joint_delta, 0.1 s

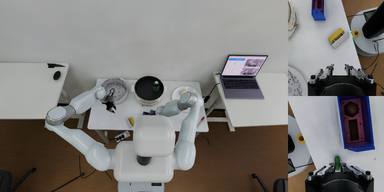R joints 38 75 -124 94 99 -29 0, 399 -140 12, 0 0 -100, 93 -37 0, 13. L joints -49 -35 102 -93 -33 7 60, 451 253 202, -6 -25 -96, -97 25 0, 29. Camera -128 10 1465, 50 -1 -86, 0 -100 1

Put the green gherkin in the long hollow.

R511498500508503497499495 L500500500500500500500501
